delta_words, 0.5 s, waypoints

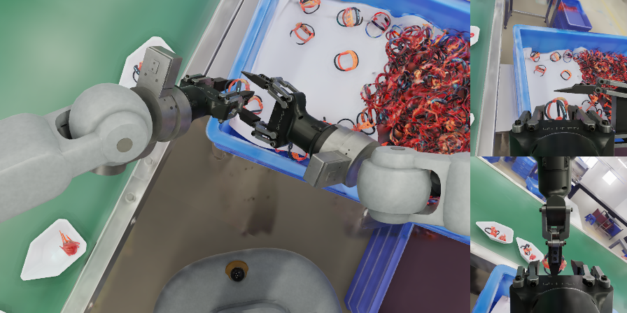R 9 829 245, -69 43 59, 28 -58 76, 54. L 10 840 252, 54 75 38, 79 -30 -53, 39. Camera 1055, 0 99 16, 100 0 0

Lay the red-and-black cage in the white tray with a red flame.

R right 12 up 8 near 10 tipaway 0 open 6 L left 5 down 1 near 4 tipaway 0 close 38
